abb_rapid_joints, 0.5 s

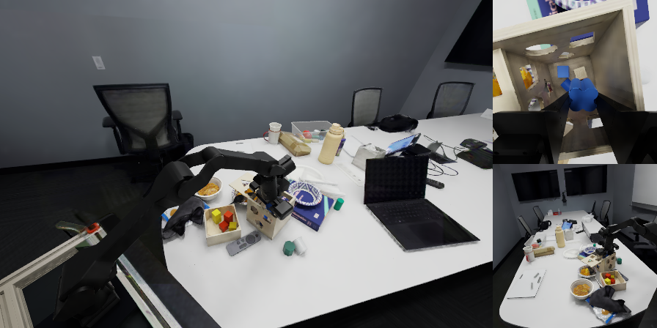R joints -18 147 120 -50 0 1, 515 -170 110, 22 -7 -97, -33 -94 -1, 33. Camera 88 -341 643, 67 46 -59, 59 -81 3
MoveAbsJ [-18.4,146.9,120.2,-49.7,-0.3,1.1], vmax, fine, tool0;
g_MoveTo 33.1;

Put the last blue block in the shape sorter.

MoveAbsJ [-18.4,147.9,120.5,-49.0,-0.3,1.1], vmax, fine, tool0;
g_MoveTo 22.3;
